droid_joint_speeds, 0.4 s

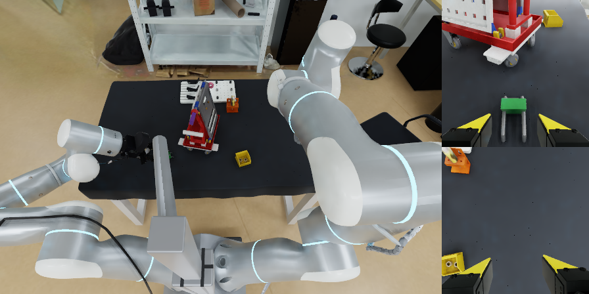R joints 102 -51 -93 126 10 37 -12, 519 -329 251, 17 3 -99, 19 -98 0, 48. L joints 96 -43 -76 135 68 51 49, 442 226 47, 23 -67 -71, -95 -31 -1, 44. Camera -115 -42 965, 55 -1 -84, 1 -100 2

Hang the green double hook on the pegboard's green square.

[0.00, 0.00, 0.00, 0.00, 0.00, 0.00, 0.00, 0.43, -0.11, -0.13, 0.16, -0.07, 0.14, 0.03, -0.04, 0.49]
